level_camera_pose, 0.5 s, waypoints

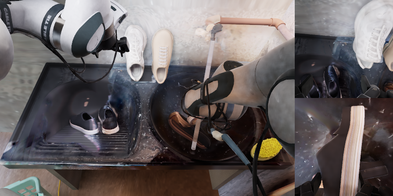R 265 734 486, -1 98 19, 56 17 -81, 69. L -132 477 567, -1 91 42, 100 -1 6, 89. Camera 707, 2 79 61, 100 -2 0
R566684371499598519556517419069 L467619392499591542600499506089

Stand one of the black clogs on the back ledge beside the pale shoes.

R554667370479597515571526434028 L479619386519593532596476516089
